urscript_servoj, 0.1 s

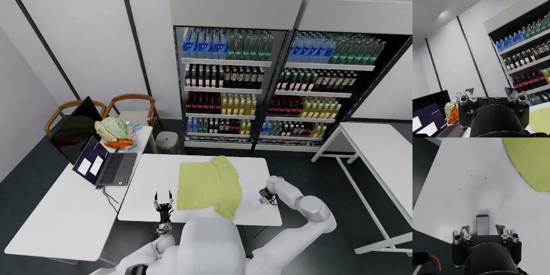R joints 62 36 -134 84 9 8 -40, 473 -480 40, 13 -12 -98, 88 47 6, 67. L joints 71 -37 15 -125 -7 1 -72, 433 239 246, 96 19 20, 25 -91 -33, 79. Camera -56 -5 1272, 68 -3 -73, -1 -100 3
servoj([1.0755, 0.6293, -2.3327, 1.4655, 0.1643, 0.1406, -0.6958]) # right
rq_move(58) # right
servoj([1.2357, -0.6513, 0.2535, -2.1845, -0.1161, 0.0206, -1.2567]) # left
rq_move(24) # left

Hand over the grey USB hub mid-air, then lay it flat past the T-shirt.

servoj([1.2112, 0.6013, -2.3569, 1.5029, 0.1643, 0.1683, -0.7758]) # right
rq_move(12) # right
rq_move(22) # left
